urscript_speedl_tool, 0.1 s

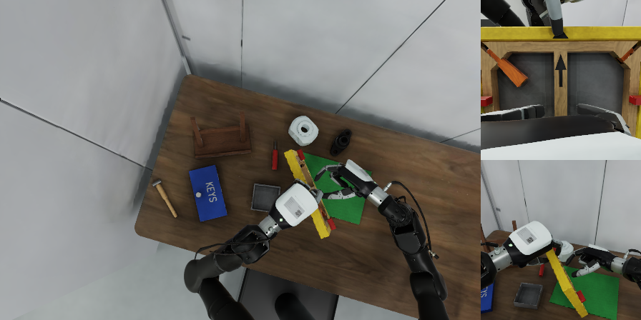R 243 1077 81, -92 14 -37, -37 1 93, 40, tips -56 121 172, -52 180 168, -38 120 98, -57 127 97, -78 130 93. L 183 992 55, 37 91 19, 84 -42 34, 25, tips 61 129 171, 57 175 164, 42 123 105, 60 125 99, 80 126 100. Camera 1218, 0 99 15, 100 0 0

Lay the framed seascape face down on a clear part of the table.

speedl(in_tool([-0.004, 0.002, 0.033, 0.01, -0.17, 0.01]), a=5) # right
rq_move(157) # right
set_thumb([0.000, 0.000, 0.000]) # right
set_index([0.000, 0.000, 0.000]) # right
set_middle([0.000, 0.000, 0.000]) # right
set_ring([0.000, 0.000, 0.000]) # right
set_little([0.000, 0.000, 0.000]) # right
speedl(in_tool([0.000, 0.000, 0.000, 0.00, 0.00, 0.00]), a=5) # left
rq_move(255) # left
set_thumb([0.000, 0.000, 0.000]) # left
set_index([0.000, 0.000, 0.000]) # left
set_middle([0.000, 0.000, 0.000]) # left
set_ring([0.000, 0.000, 0.000]) # left
set_little([0.000, 0.000, 0.000]) # left
